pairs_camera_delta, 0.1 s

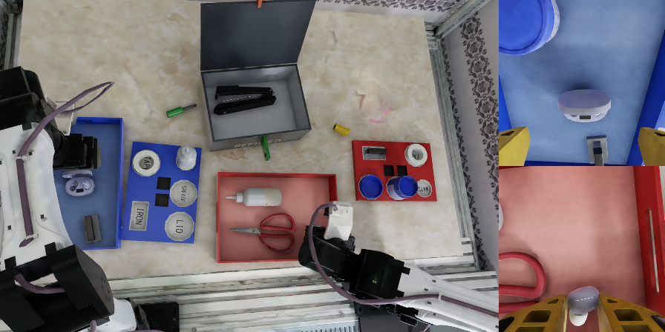R 157 149 832, -18 -27 95, 97 10 21, 19. L -359 -10 714, -19 21 96, 98 -5 21, 72. Camera 860, 19 -21 -96

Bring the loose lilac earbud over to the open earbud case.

R: position x=-2 y=-5 z=-12 rotation rx=+0.6 ry=-1.1 rz=+0.3 grip=-19 | L: position x=+0 y=+0 z=+0 grip=-1
